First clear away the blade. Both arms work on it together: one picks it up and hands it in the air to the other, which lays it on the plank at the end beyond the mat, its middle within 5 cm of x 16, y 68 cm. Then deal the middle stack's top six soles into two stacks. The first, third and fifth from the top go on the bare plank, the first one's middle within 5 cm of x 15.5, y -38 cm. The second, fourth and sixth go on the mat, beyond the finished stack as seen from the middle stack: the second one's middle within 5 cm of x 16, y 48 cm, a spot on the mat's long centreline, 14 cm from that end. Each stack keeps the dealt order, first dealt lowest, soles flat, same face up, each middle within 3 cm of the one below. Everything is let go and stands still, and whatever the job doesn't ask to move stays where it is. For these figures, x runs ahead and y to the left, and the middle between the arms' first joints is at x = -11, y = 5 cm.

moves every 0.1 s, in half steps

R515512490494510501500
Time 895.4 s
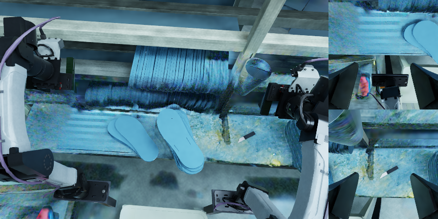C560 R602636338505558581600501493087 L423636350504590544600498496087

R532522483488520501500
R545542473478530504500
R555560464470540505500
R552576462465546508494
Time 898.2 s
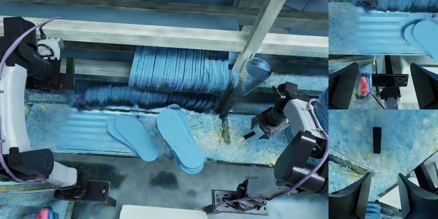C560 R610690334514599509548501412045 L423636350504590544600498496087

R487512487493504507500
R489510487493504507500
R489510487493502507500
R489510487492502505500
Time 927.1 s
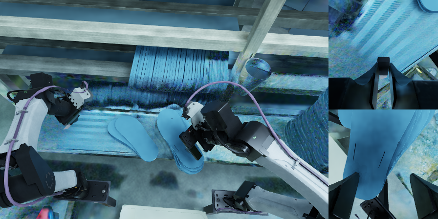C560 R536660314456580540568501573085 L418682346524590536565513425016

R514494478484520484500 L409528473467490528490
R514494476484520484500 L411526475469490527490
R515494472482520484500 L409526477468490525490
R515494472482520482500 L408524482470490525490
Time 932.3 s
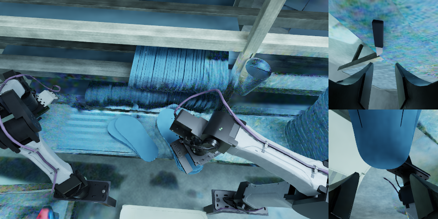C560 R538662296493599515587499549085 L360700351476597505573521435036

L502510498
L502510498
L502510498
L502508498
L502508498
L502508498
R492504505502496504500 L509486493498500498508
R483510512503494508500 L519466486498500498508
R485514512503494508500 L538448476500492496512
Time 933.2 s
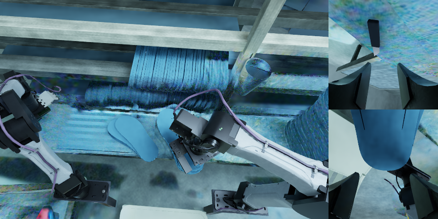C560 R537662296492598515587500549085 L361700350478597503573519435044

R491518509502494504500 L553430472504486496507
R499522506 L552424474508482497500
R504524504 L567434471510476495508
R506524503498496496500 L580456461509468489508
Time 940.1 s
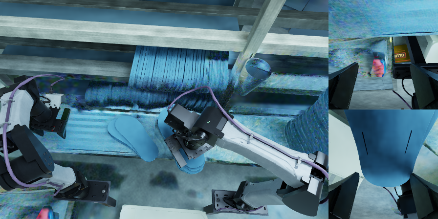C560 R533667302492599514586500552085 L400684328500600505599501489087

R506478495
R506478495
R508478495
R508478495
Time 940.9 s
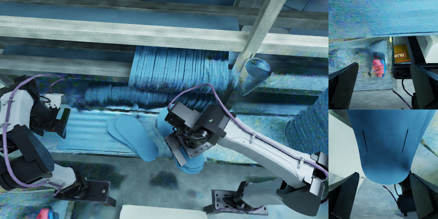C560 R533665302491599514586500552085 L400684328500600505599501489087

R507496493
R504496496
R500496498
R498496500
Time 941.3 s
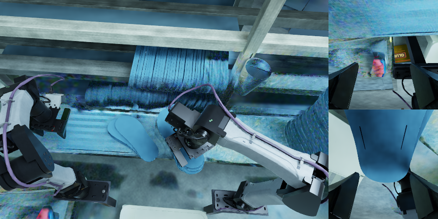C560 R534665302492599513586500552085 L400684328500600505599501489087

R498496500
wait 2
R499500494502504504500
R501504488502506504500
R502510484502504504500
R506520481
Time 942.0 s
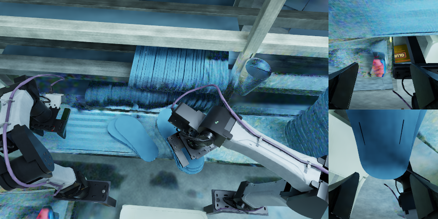C560 R535664300490598515587501549085 L400684328500600505599501489087

R502528484
R499528490500496498500
R498526496
R496524500500494500500
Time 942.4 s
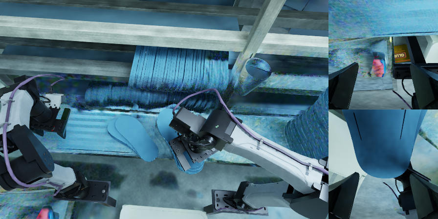C560 R536666298492599514587500549085 L400684328500600505599501489087

R494520505500494500500
R493518509500494500500
R491518513500494500500
R490518515500494498500
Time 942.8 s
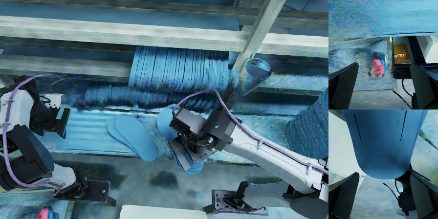C560 R536666299491599514587500550085 L400684328500600505599501489087

R488518517
R486518520
R486518520498498498500
R484516518
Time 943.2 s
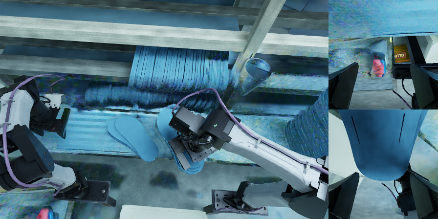C560 R537666300492599514587500550085 L400684328500600505599501489087

R484514516
R483512514
R485514512
R485514512
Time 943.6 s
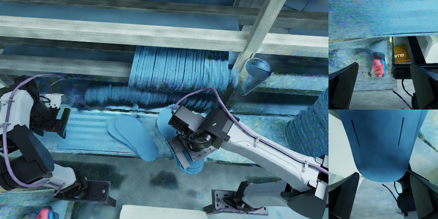C560 R536667300492599514587500550085 L400684328500600505599501489087

R487512509
R490508505
R494504503
hold
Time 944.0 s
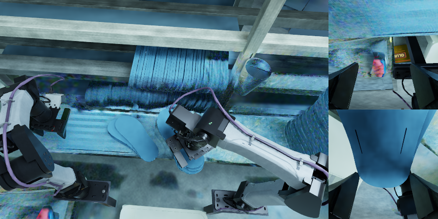C560 R535668302492599514586500551085 L400684328500600505599501489087

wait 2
R502500496
R502500496
R502500496
R502500496
hold
R500500498500502500460
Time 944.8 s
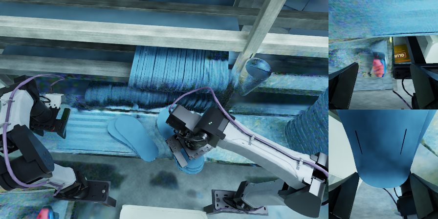C560 R534668302492599514586500551085 L400684328500600505599501489087

R500500498500502500460
R500500498500500500460
R500500498500500500460
R500500498500500500460
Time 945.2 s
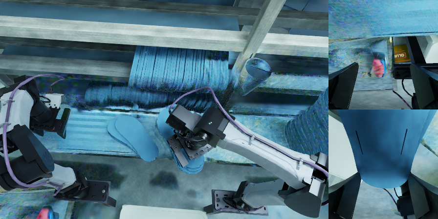C560 R534668302492599514586500551079 L400684328500600505599501489087

R502480500 L522494496500496500500
R506460499 L543490489498494500500
R534458496500508500490 L566482481498490500500
R565468491498512498490 L579472472498484502500
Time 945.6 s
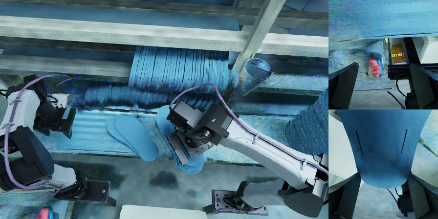C560 R533664303489598515586501551079 L405685329501600504599500488087

R585484485495514494490 L575466466498482502500
R598488480498514496490 L576468460496478500500
R602492475498512496490 L578470456494476501500
R598498476498512496490 L576472454492476501500
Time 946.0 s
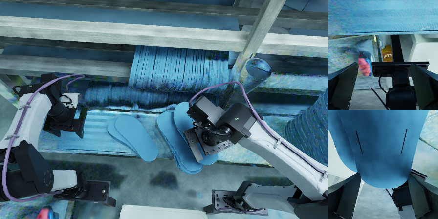C560 R548662303492598517592501539078 L420681326501600506600499492087

R598502478498512496490 L576470454492476501500
R596506478496510496490 L576470454492474501500
R592508478495510494490 L572472456492474503500
R590516478496510496490 L572470456494474503500
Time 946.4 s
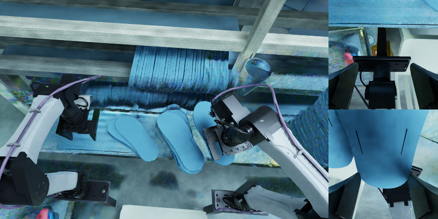C560 R562663303494598518596501528078 L434679322502600503600498498087

R588522479496510496490 L572466458496472502500
R582526479496508496490 L566464463498474504500
R577532484496508498490 L569460467498472504500
R575538486498508500490 L571458472500472502500
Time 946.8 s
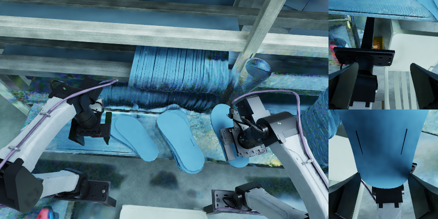C560 R576667301498599516599500516078 L447676317502600500600498504087

R570540493500508500490 L566458475500472502500
R562546499502508500490 L568462475498472502500
R557550510506508501490 L571464472496472502500
R554552512506508501490 L570468475496474502500
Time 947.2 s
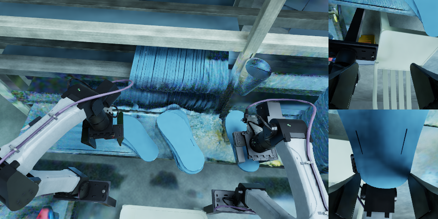C560 R587674300499599512600500503078 L460673313502600500599498510087

R554554518508510501490 L572466474496472502500
R555558522510510499490 L572466474496472502500
R553560523508510499490 L570466477496474502500
R551564525506508499490 L572468476494474503500
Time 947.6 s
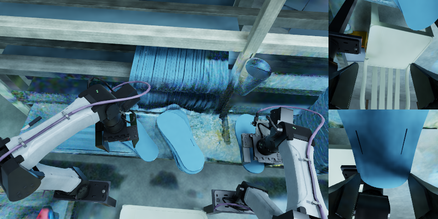C560 R596683301501599513600500492078 L472670310502600500598498518087

R551566529508508499490 L574468476494472503500
R549564529508506499490 L570470477494474501500
R548568531508504499490 L572472474496476500500
R546572535510500497490 L574472474494476501500
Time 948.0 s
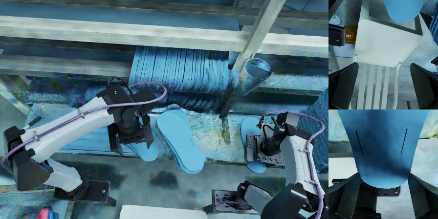C560 R603694303501599512599501485078 L485667307502600499597498525087

R542570534510500497490 L572474474494478501500
R535560530510498497490 L574478476494478501500
R531548531510496497490 L574480476494476503500
R525542528510496497490 L572482476494478503500
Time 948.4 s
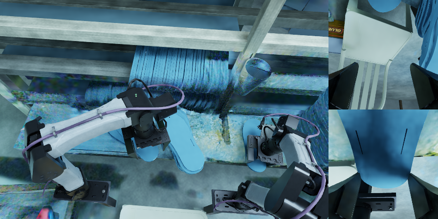C560 R609703307501599513599501484078 L499666304503600498595498532087

R514528519508496497490 L574484476492478501500
R505518510506496499490 L574486478492478503500
R501508506 L570486479492480503500
R498508502 L572490478494482503500
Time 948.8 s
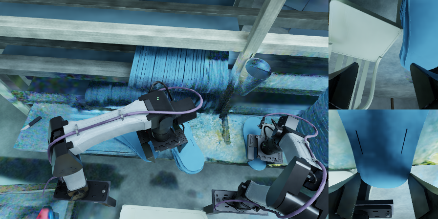C560 R610705309503599516599500485078 L512666301504600497592498539087

R498508498 L572494476492482503500
R498508496 L568494479492482503500
R498506496 L562498481494482503500
R498504496 L548498483494484503500
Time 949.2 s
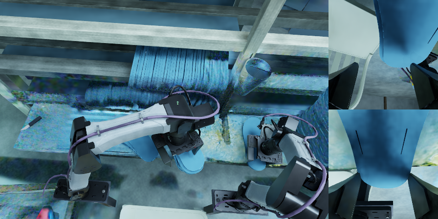C560 R610705309502599516599501485078 L525667299505600496590497544087

L539496484494486501500
L531494487494488501500
L525496487496490502500
L517494490496492502500
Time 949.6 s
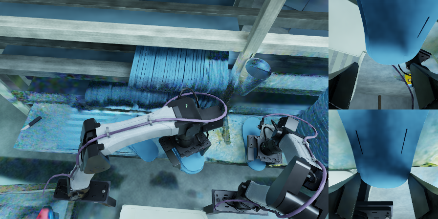C560 R610706309501599516599501486078 L531667298507600496587496548087

L511496491496494502500
L509496491496494502500
L511496493496494502500
L515496490496496502500
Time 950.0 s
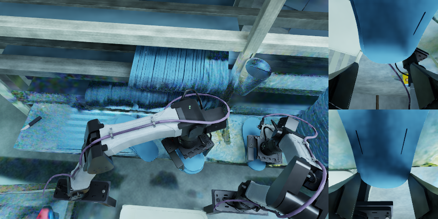C560 R610706309501599516599501486078 L534667297508600496586495550087

L513498491496496502500
L509496491
L501496492496496502500
L499494492
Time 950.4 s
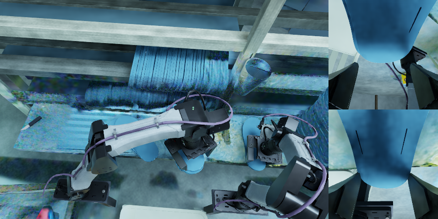C560 R610706309501599516599501486078 L536668297508600496586495551087

L497494492
L495494492
L495494492
L495494494
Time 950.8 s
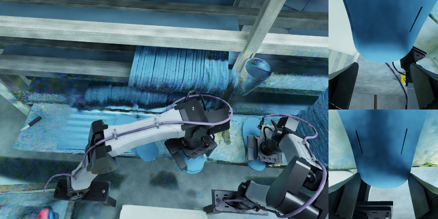C560 R610706308501599516599501486078 L536668297508600496586495551087

L495494494
L498496496
hold
hold
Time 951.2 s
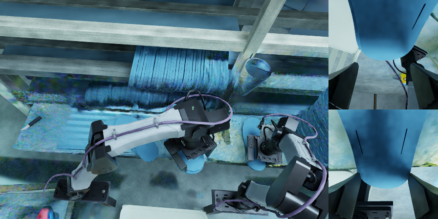C560 R610706308501599516599501486078 L535667296507600494585497552087

hold
hold
hold
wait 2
R505506510504500498490 L506502497500506500500
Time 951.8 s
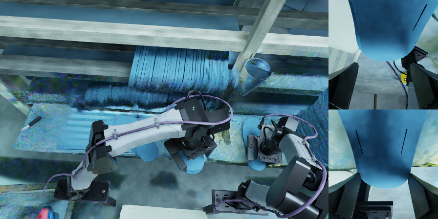C560 R610706308502599516599501486078 L536667296507600494585497552087

R510510517508500495490 L509506493500510500500
R505516510504500498490 L513512489500512500500
R498518498498500500490 L511516487500512502500
R496514496 L505518491498512502500
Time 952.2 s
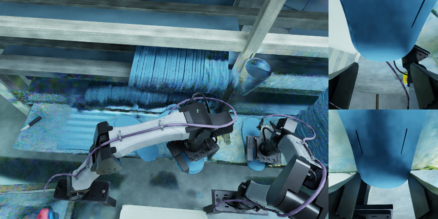C560 R610708308502599517599501486078 L538669294506600494587498550087

R498508498 L502518498498510504500
R500502504500500500514 L495516507500508504500
R503502506500500500509 L494514515500508502500
R502502504500500498509 L492510521500506502500
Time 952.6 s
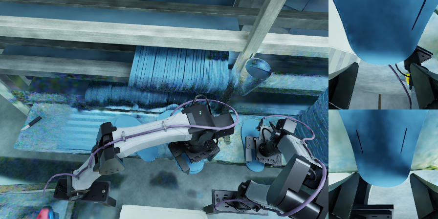C560 R610708308501599516599501486086 L538671294505600493588499547087

R500502504 L490512523500506500500
R488488479492500505500 L489512527
R477478456485498510500 L489512525
R472470443481498512500 L490510521
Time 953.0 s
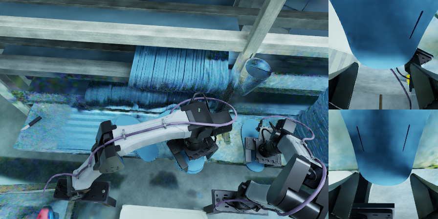C560 R608708306500599513599502486086 L537672296504600493588500547087

R472468447481498512500 L494508517
R487466473492498505500 L494506515502502498500
R500466496500498500500 L495504515
R509464513508498495500 L495504515
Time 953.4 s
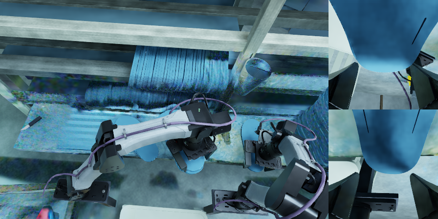C560 R606706302497600508599505485086 L536673296502600492588502547087

R514466517509498493500 L496500517502500498500
R512470515509500493500 L496498517
R511472513508500495500 L496496517
R512472515508500495500 L496496517
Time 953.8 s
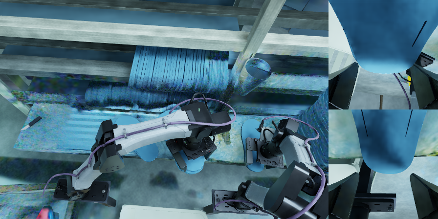C560 R608704304499599512599503485086 L536673297502600492588502547087

R514472519509500493500 L495496515
R512474515509500493500 L495496515
R509476511508500495500 L495496513
R509478511508500495500 L497496508
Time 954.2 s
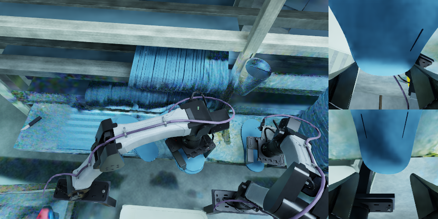C560 R609703305500599514599502485086 L535674298501600492588503548087

R509480509506500495500 L498494504
R509480509506500495500 L500490502
R509480509506500495500 L500490502
R507484507 L502490502
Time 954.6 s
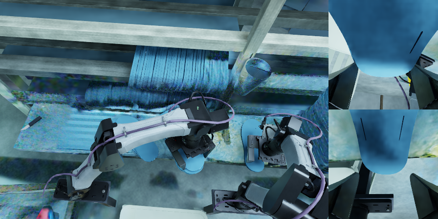C560 R610701307502599517599501485086 L535674299502600492588502547087

R502490500 L500490500
R499496494 L500492500
R497500494 L498494500
R500500496
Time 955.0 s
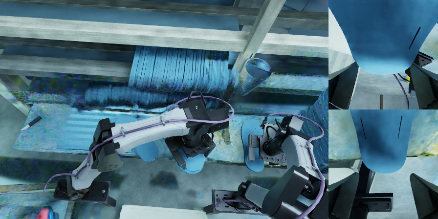C560 R610700307502599517599500485086 L535673299503600492588501547087

hold
hold
hold
hold
L500500500500498502460
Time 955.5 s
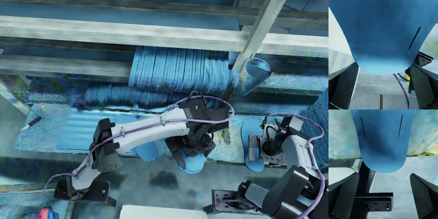C560 R610700307502599517599501485086 L535673299503600493588500547087

L500500500500498502460
L498500500500498502460
L498500500500498502460
L498500500500498502460
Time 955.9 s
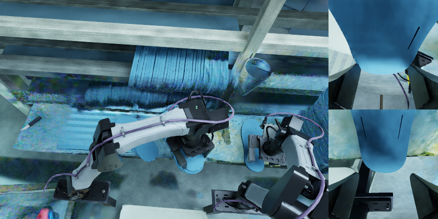C560 R610700307502599517599501486086 L535673299503600493588500547078

L496480500500500498490
L492460501501500494490
L464458504502500496490
L434462505500500500490
